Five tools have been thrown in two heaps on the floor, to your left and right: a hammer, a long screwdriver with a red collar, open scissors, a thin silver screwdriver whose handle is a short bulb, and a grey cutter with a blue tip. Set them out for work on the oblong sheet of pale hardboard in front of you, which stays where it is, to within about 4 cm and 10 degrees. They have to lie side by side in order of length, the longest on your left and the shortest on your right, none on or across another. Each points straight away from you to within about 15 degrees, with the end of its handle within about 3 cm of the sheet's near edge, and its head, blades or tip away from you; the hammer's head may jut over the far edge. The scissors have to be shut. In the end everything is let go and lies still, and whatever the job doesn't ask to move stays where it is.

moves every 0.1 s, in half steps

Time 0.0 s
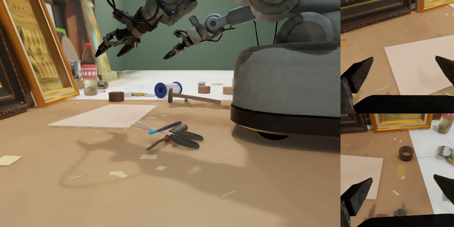C511 R490500596419558507508499600102e637433568 L449497466426555537544499590101e582444391

R512506497501502494500 L500504496499492497500
R528512493502502486500 L502508490498486495500
R546516486506502478500 L508512488498476490500
R556518484508504473500 L509516482497468488500e511514538
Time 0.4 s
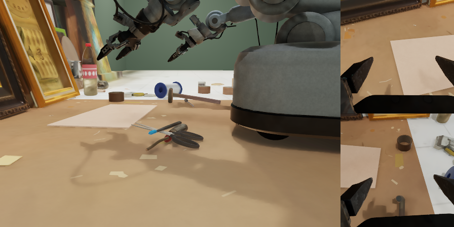C511 R498504595427568510510496599102e639431568 L450501462425561525530499595101e585446398

R560520480506506469500 L512516484500466487500e506514538
R559518479506506469500e510472525 L515516483500466487500
R549514481506504474500e506472534 L521518483501464485500
R542514480504502478500 L523518480502464486500e511512556
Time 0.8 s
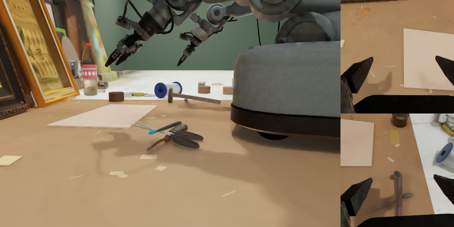C511 R509508592444581516514489599102e640426573 L454505456428569504504498600101e588449411

R534512483503502484500 L524516476504464486500e505508540
R535512486504500482500 L529518476502466486500
R536514484502502481500e472442582 L536520479505464485460
R532512488504502482500 L540522472505462485460e502504529
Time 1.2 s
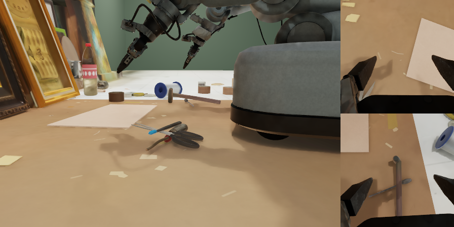C511 R517511590455587520515486598102e637416587 L462509450437577488476496597082e591451421

R523508489503502488500 L543524469504464486460e494504499
R514504489502500492500 L546522473504466486465
R512504493501500494500e481478531 L555522473507466486477
R511502496501500494500e480480528 L557520474508466488489e505496489
